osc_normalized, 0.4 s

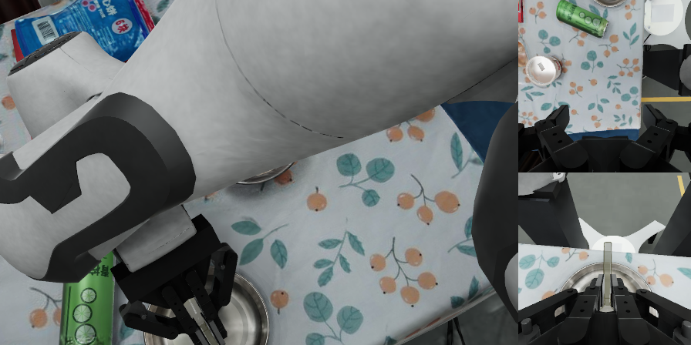R 282 -9 60, -66 -8 -75, -11 99 -1, 8. L 323 254 298, -4 1 -100, -100 2 4, 85. Camera 152 3 782, 34 -18 -92, -45 -89 1

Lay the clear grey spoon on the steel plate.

[0.013, 0.000, -0.036, 0.000, 0.000, 0.000, 1.00, 0.000, 0.000, 0.000, 0.000, 0.000, 0.000, -1.00]
